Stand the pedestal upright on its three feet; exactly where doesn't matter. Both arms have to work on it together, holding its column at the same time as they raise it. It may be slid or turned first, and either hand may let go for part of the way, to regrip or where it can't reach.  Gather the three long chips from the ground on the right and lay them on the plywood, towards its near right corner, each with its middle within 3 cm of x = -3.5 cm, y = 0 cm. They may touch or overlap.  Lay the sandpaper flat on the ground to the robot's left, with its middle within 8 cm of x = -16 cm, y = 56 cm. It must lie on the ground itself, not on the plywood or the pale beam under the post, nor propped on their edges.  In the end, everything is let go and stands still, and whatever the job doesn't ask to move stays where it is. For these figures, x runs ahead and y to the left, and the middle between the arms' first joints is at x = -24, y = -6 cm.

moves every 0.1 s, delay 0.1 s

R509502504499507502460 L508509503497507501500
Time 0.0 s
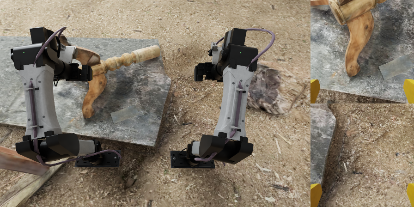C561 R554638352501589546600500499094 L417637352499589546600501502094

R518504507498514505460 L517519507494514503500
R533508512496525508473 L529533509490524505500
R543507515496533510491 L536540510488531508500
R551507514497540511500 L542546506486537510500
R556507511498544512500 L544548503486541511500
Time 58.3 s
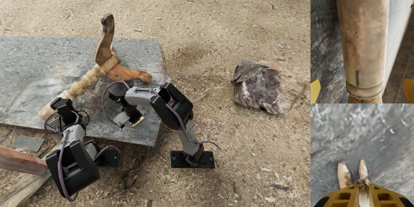C561 R469710335500600499433501575009 L381690343437549560456414525093

R504502494501496498500 L503495501503500500500
R504502494501496498500 L503495501504500500500
R504502494500496498500 L503494501504500500500
R505501494500496498500 L503495501504500500500
R505501494500496498500 L503494501504500501500
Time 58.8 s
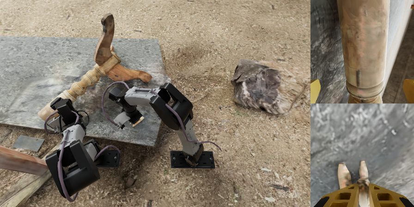C561 R469710335500600499432501574009 L381690343437549560456414525093

R504501494500497498500 L503495501503500501500
R504501494500497498500 L503495501503500501500
R505501494500497498500 L503494501503500500500
R504501494500497498500 L503495501503500500500
R505501494500497498500 L502494501504500501500
R504501494500497498500 L502493501504500501500
R504501494500497498500 L502494501504500501500
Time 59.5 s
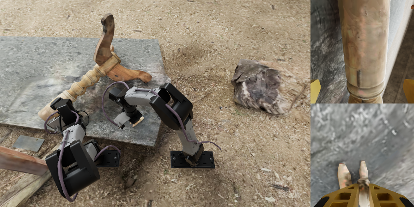C561 R469710335500600499432500573009 L381690343437549560456414525093

R504501494500497498500 L503495501503500500500
R504501494500497498500 L503495501503500500500
R505502494500497498540 L503495501504500500500
R505502495500497498540 L503495501503500500500
R501487498501498498540 L503495501503500500500
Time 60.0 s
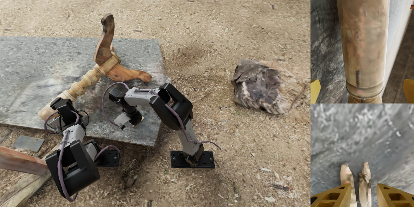C561 R469711334501600499431501573037 L381690343437549560456414525093

R498472500501499499540 L502495501503500501500
R486453509504498504536 L502494501503500501500
R473439519508497510517 L503495501503500500500
R455446533515495520500 L503495501503500500500
R443458543521493526500 L502494501503500501500
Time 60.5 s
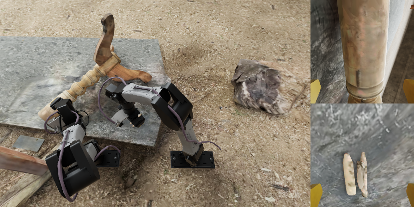C561 R466702336501600500430501571093 L381690343437549560456414525093

R438473549525492529500 L503494501504500501500
R440481551526492528500 L503495501503500501500
R446488548527492526500 L503495501503500500500
R455501543526493522500 L502495501503500500500
R467508538526495519500 L502494501503500501500
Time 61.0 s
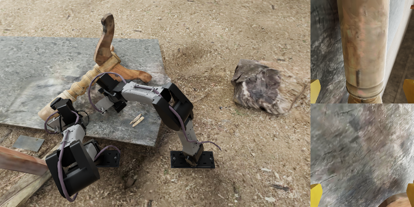C561 R433691359449577537441437550093 L381690343437549560456414525093

R474507536527496518500 L503494501504500501500
R485499532527498516500 L503495501503500500500
R490494528526500515500 L503495501503500500500
R497494522523501513500 L503494501503500501500
R501495519521502512500 L502494501503500501500
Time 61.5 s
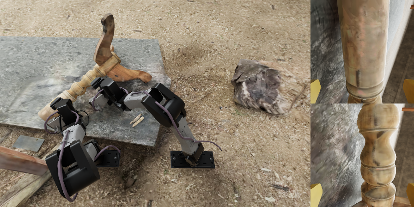C561 R421687371427539556465408518093 L381690343437549560456414525093

R503502517517502509500 L502495501503500500500
R502507517515503507500 L503495501503500500500
R500515516509503503500 L503494501503500500500
R498520516504503500500 L502494501503500501500
R498509514502503500500 L502494501504500501500
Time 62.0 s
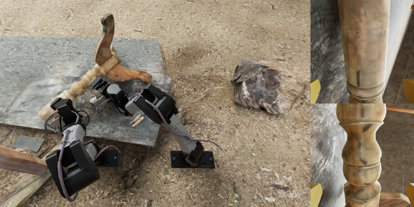C561 R419692375423517562477403498093 L381690343437550559456414525093

R498493513503503503500 L502493502504500501500
R499482512504502504500 L502494501504500501500
R500483511504502504500 L503494501503500500500
R500486510503502503500 L503495501503500500500
R500487509502502503500 L503494501503500500500
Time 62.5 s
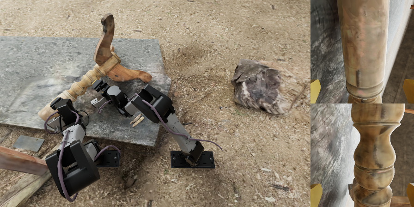C561 R419693376424517562477403497093 L381690343437549560456414525093

R500488509502502503500 L502493501504500501500
R500488509502502503500 L502493502504500501500
R500488509502502503500 L502493502504500501500
R500488509502502503500 L502493501504500501500
R500488509502502503500 L502494501504500501500
R500490508502502502500 L502494501504500501500
R501494505 L503494501504500501500
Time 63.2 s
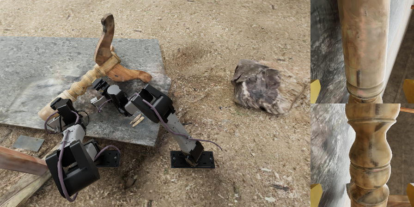C561 R419691378424515563478402496093 L381690343437549560456414525093

R501497502 L503495501503500500500
R500498501 L503495501503500500500
R500498501 L503495501503500500500
R500498501 L503495501503500500500
R500498501 L503495501503500500500
R500498501 L502494501503500501500
R500498501 L502494501503500501500
L502495501503500501500
L502495501503500501500
L502495501503500500500
L502495500503500500500
R491501508 L494501508503500501500
R481502516 L486506516503500501500
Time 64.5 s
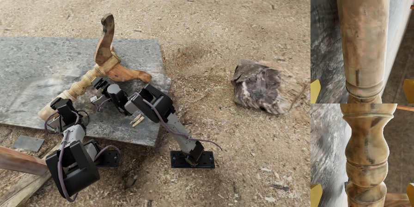C561 R418690379424513564479402495093 L380689343436548561457413523093

R475506521 L482515520
R475512522 L480518520
R475513522 L477508525
R475511521 L476504528503502501500
R477509518 L478503526503502501500
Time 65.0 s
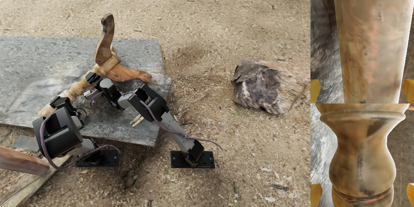C561 R406691389425513565479402495093 L372698351436549559455414523093

R480508516 L482503523502502501500
R488508509 L489501515501503501500
R500500500500500500500 L500500500500500500500
R500500500
hold
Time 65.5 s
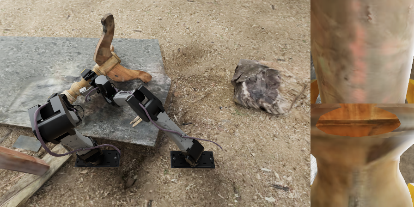C561 R401691393425512565480402495093 L368699355435547559456413522093

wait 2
L498501502
L495502503
L496502503
L497502502
L498502501
L498502501
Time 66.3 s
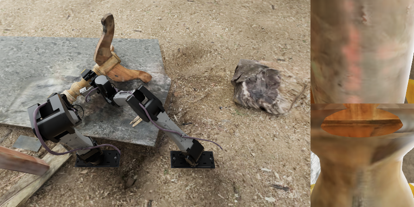C561 R401691393425512565480402495093 L367699356435546560457412521093

L498502500
L499502500
L499502500
L499502500
L499502500
L499502500
L499502500
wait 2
R500499500500500501460 L500502500499500500460
R500499500500500501460 L500502500499500500460
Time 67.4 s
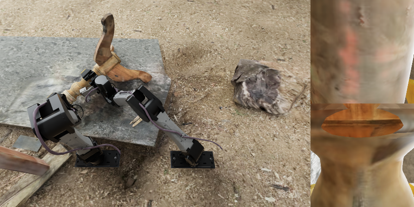C561 R401692393425513565479402495083 L367699356435547560456413521085

R500499500500500501460 L500499500500500500460
R500497500501500501460 L500499500500500500460
R500497500501500501460 L500499501500500500460
R500498500
R500498500
R500498500
R500498500
R500498500
R500498500
hold
L500498501
L500498501
L500498501
L500498501
L500498501
L500498501
R501480498502498505490 L502485499499500501490
R502462496503497510490 L505471498498500502490
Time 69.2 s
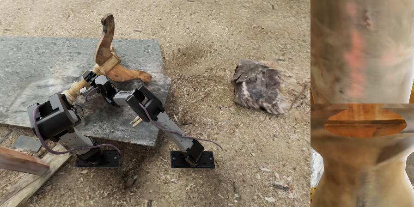C561 R401692393425513565479402495073 L367699356435548559456413522078

R506440495504496514490 L508454495499499505490
R508419495504495517490 L508440495501498508490
R511400494506494520490 L509428496501497510490
R513383494508494522490 L509422497502497511490
R513386494508494521490 L509422499503497513490
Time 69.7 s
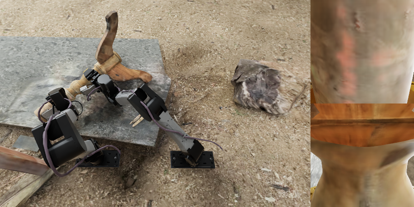C561 R404683391421506561492400500073 L372685351433555550456416533079

R513390493507494519490 L508425499503496513490
R513390494506495519490 L507425501502497514490
R513389493505495519490 L507421502502497515490
R511387493504495520490 L505415503500498516490
R510385492503495520490 L503409503499498517490
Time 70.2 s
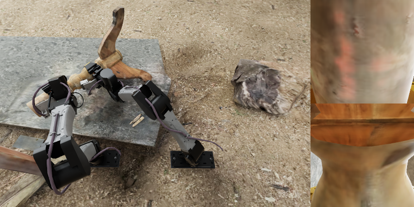C561 R407674391418504558502401510072 L377668349428554544462417541079

R508384492502496521490 L499406505499499518490
R506385492502496520490 L496405507499499519490
R503385494501497521490 L493405511499500520490
R500385494500497521490 L491402512499500521490
R498386493500497521490 L490401512499500521490
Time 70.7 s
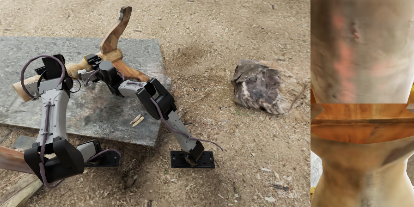C561 R408662393419502558516404525072 L378645354424551540474420554079

R497386491499497522490 L489399512499500522490
R497388490499497522490 L489400513499501523490
R495390489498498523490 L488400513499501524490
R494392488498497524490 L488400513500501525490
R493394488498497525490 L489400513500501526490
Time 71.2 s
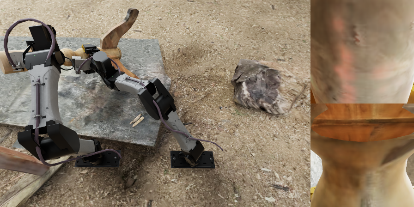C561 R406649398425501567534415539072 L376621366421546541495428570079

R494398486498496525490 L492402512501501525490
R494400485498496525490 L495404512502502525490
R496404483499496525490 L499408510503502524490
R497407482499495525490 L501410508504502524490
R499410480499494525490 L506412506505502524490
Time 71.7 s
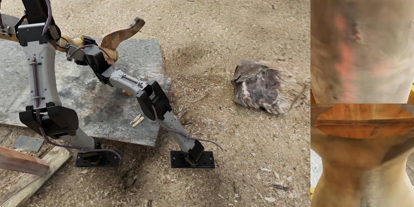C561 R405641402435498576554428545072 L377604379419536546517440578079

R500413479499494525490 L507414504505502523490
R502417478499494525490 L512417502506502523490
R504421478499494525490 L515420499507502522490
R506426478499494525490 L519424496508502521490
R506429476499494525490 L521426495509502521490
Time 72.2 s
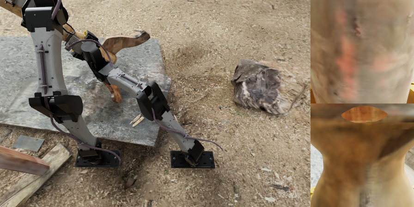C561 R408636406445495583572447544073 L385591393419525554540457581079

R508434475499493525490 L525430492509502521490
R510438474499492525490 L529433490509502520490
R514442473498492524490 L534438487510501518490
R517446473497492523490 L536442486511502517490
R519451475498492522490 L538448485511501516490
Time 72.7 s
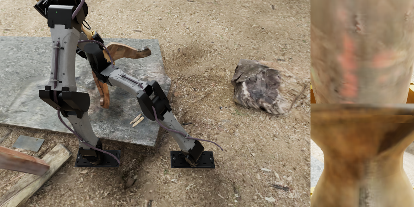C561 R415634408455490589586471541073 L401584403421510560557478579079

R519455475498492522490 L540452483511502514490
R516457473499491521490 L535455479511502511490
R512458472499490520490 L529457477510501509490
R507458472500489518490 L522458475511501507490
R505458473500489517490 L519458476511501505490
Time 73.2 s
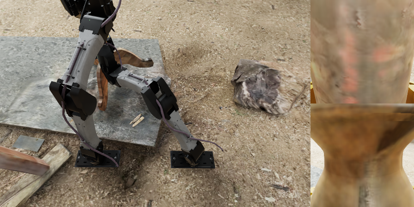C561 R426638410460489591592491539073 L422585409422496563563496578079

R506455477501490515490 L516456479512502503490
R508451481502492514490 L516452481513504502490
R505460482502493510490 L509459480513505501490
R502468482502494507490 L503465479512505499490
R499474482502494505490 L499471477512506498490
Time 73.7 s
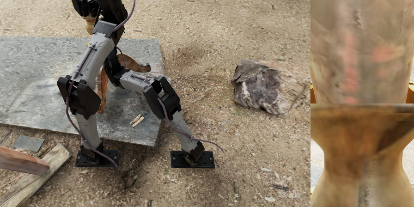C561 R429640409458489590591501542073 L430588411421492560560506580079

R497482483501494503490 L498477478510506498490
R496490484500494501490 L496483480508506499490
R495498486498494500490 L497490485506506499490
R493506487496493499490 L497497489504506500490
R492514489495493498490 L497503493503505501490
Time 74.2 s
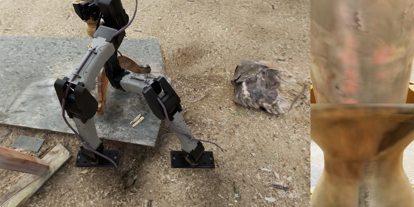C561 R429641407459488590591501542073 L431589407421491561561504579079

R492512491495492498490 L498502496502505501490
R492511493495492499490 L498500500501505501490
R493509494495492499490 L497499501501504501490
R493509494495492499490 L497498501502504501490
R492509493495492499490 L497498501502504501490
R492509494495492499490 L497499501501504501490
R492509494495492499490 L497499502501504501490
R492509494495492499490 L497498502501504501490
R492509494495492499490 L497498502501504501490
R492509494495492499490 L497498501502504501490
R492508494495492499490 L497497501502504501490
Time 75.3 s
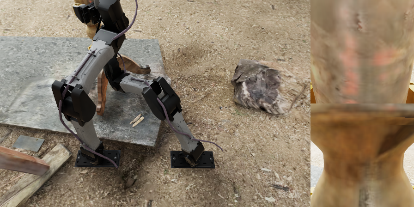C561 R429642405459488590591500541073 L431590405422491562562503579079

R492507494497492499490 L496498502501504501490
R491506494498493500490 L494497503501504501490
R490506495498493500490 L493496503502504502490
R490505495498493500490 L493495503502505501490
R490505495498493500490 L493496503501505502490
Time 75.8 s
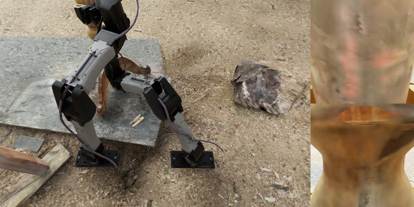C561 R430643405458491590591500542072 L432590405422491561561502579079

R490505495498493500490 L493496503502505502490
R496502497499497500522 L497498502501502501516
R501499499500500501522 L501502501499500500516
R505500491501499501519 L506501497499505500514
R514498486502502500500 L512499491502509499500
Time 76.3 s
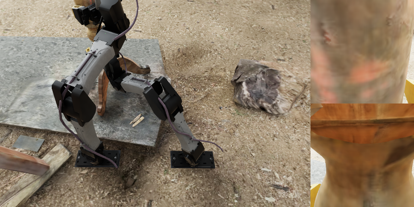C561 R428644404453492588588502547093 L431591405421493561561506579093

R522493477503501500500 L518496483504516498500
R526485470503500500500 L523492475505522497500
R528479466504499501500 L524485467507526496500
R528477466504499501500 L522480462509527495500
R525480470504499500500 L516479460508527495500
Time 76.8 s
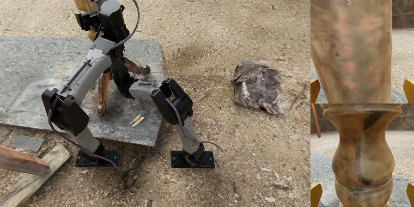C561 R436645393447493584584503554093 L437594398435495575575511566093

R523483474503500500500 L514480461506527495500
R519485480503501500500 L511482465506526495500
R517486485503502500500 L510483468506524495500
R512489492503504500500 L509486473505521495500
R508493498503505499500 L507488478505518496500
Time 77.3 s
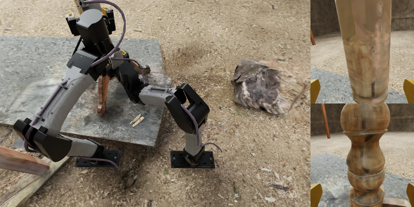C561 R443640382440492580580504560093 L439588384459495591590508542093

R506496502503506499500 L506491486504513496500
R506497503503506499500 L504495492504508497500
R506497503503507499500 L502497496503505497500
R507496504503507499500 L501498496503503497500
R507495504503507499500 L499496495503502496500
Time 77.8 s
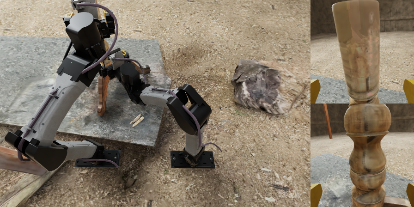C561 R444639381439492579579504561093 L442586380470494595595507530093

R507495504503507499500 L498496495503501497500
R507495504503507499500 L498495495504501497500
R507495504503507499500 L498495495504501497500
R507496504503508499500 L498495495504501497500
R507496504503507499500 L498495495504501497500
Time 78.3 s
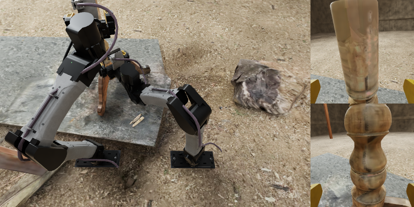C561 R444639381439491579579504561093 L442586380471495596595507529093

R506497504502506499500 L497495495504501497500
R505498503502506499500 L497495495504501497500
R505498503502506499500 L497495495504501497500
R505498503502505499500 L498495494504500496500
R505498503502505499500 L498495494504500496500
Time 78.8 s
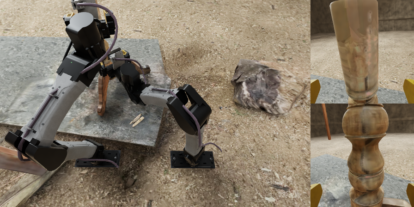C561 R444639382440491580580504560093 L442586380471495596595507529093

R504498502502505499500 L498495494504500497500
R504498502502505498500 L497495494504500497500
R504499502502505498500 L497495494504500497500
R504499503502505498500 L497495494504500497500
R504499503502505499500 L498495494504500497500
R504499503502505499500 L498495494504500497500
R504499502501505499500 L497495494504500497500
R504500502501505498500 L497496494504500497500
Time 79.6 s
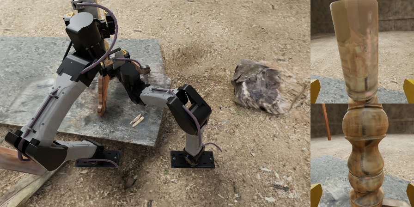C561 R444638382440490580580503560093 L442586380471495596595507529093

R504500503501505498500 L498496494504500497500
R504500503501505498500 L498495494504500497500
R504500503501505498500 L497495494504500497500
R504500502501505498500 L497495494504500497500
R504500502501505498500 L497495494504500497500
R503500502501504499500 L497495494504500497500
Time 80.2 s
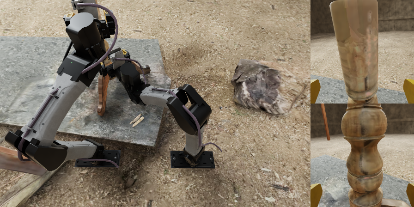C561 R445638382442490581581503559093 L442586380471495596595506529093

R503499502501504499500 L497495494504500497500
R503500502501504499500 L497496494503500497500
R503499502501503499500 L498496495
R503500502501503499500 L499498498
R502500502501503499500
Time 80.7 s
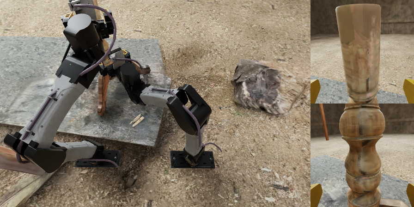C561 R445638382442490581581503558093 L441585379471493595596504529093

done
